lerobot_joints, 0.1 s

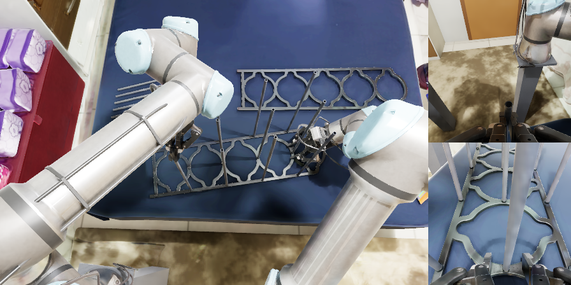R joints 66 -39 105 -127 -58 44, 537 -238 22, -17 65 -74, 97 25 0, 43. L joints 57 -72 90 -67 -109 -19, 371 121 383, -70 6 -71, 10 99 -1, 8. Camera 157 -40 1104, 34 9 -94, 11 -99 -5
{"right_j1.pos": 66.4, "right_j2.pos": -39.2, "right_j3.pos": 105.2, "right_j4.pos": -126.9, "right_j5.pos": -58.1, "right_j6.pos": 43.5, "right_grip.pos": 49, "left_j1.pos": 57.5, "left_j2.pos": -72.0, "left_j3.pos": 90.3, "left_j4.pos": -67.0, "left_j5.pos": -109.3, "left_j6.pos": -19.0, "left_grip.pos": 9}

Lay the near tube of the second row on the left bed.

{"right_j1.pos": 66.4, "right_j2.pos": -39.2, "right_j3.pos": 105.2, "right_j4.pos": -126.9, "right_j5.pos": -58.1, "right_j6.pos": 43.5, "right_grip.pos": 48, "left_j1.pos": 58.6, "left_j2.pos": -76.2, "left_j3.pos": 88.4, "left_j4.pos": -65.4, "left_j5.pos": -106.9, "left_j6.pos": -20.2, "left_grip.pos": 0}
